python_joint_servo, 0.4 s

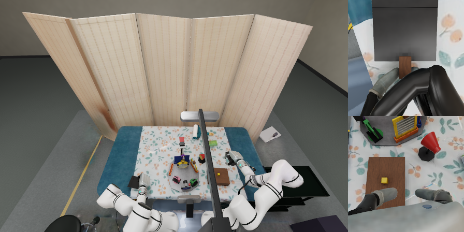R joints 42 -45 0 -115 -41 50 -7, 396 -328 184, 5 50 -86, 99 -11 0, 30, tips 1 94 117, -11 124 144, -15 84 77, -31 79 71, -50 84 67. L joints -29 -89 11 -112 45 93 89, 289 331 44, 2 10 -99, 97 -26 0, 16, tips 24 97 118, 49 112 137, 39 79 81, 55 75 68, 71 79 61. Camera -112 74 1216, 70 -1 -72, -2 -100 -1
right.servo_j([0.737, -0.787, 0.002, -2.008, -0.720, 0.876, -0.122])
right.gripper.move(0.030)
right.move_thumb(0.001, 0.094, 0.117)
right.move_index(-0.011, 0.124, 0.144)
right.move_middle(-0.015, 0.084, 0.077)
right.move_ring(-0.031, 0.079, 0.071)
right.move_little(-0.050, 0.084, 0.067)
left.servo_j([-0.505, -1.546, 0.195, -1.958, 0.778, 1.624, 1.545])
left.gripper.move(0.016)
left.move_thumb(0.024, 0.097, 0.118)
left.move_index(0.049, 0.112, 0.137)
left.move_middle(0.039, 0.079, 0.081)
left.move_ring(0.055, 0.075, 0.068)
left.move_little(0.071, 0.079, 0.061)

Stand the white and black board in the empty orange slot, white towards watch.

right.gripper.move(0.036)
right.move_thumb(0.001, 0.095, 0.116)
left.servo_j([-0.620, -1.187, 0.153, -2.081, 0.874, 1.234, 1.085])
left.gripper.move(0.000)
